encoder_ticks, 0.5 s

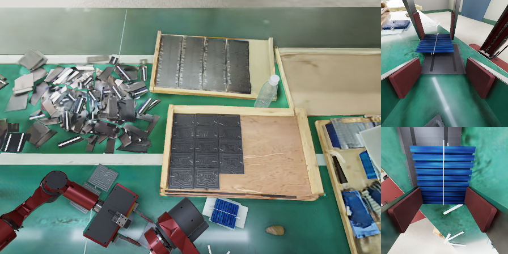R joints 144 -120 -117 -40 7 99 -21, 395 77 27, 0 1 -100, 88 -47 -1, 60. L joints -122 -77 143 -43 78 -79 -62, 422 161 17, -42 -78 -46, -88 47 0, 66. Camera 404 8 804, 42 1 -91, 1 -100 -1
3685,680,713,1595,2124,3173,1805,60,665,1175,3672,1554,2936,1145,1342,66

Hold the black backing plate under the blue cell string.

3689,653,709,1628,2115,3154,1832,53,665,1175,3672,1554,2936,1145,1342,57
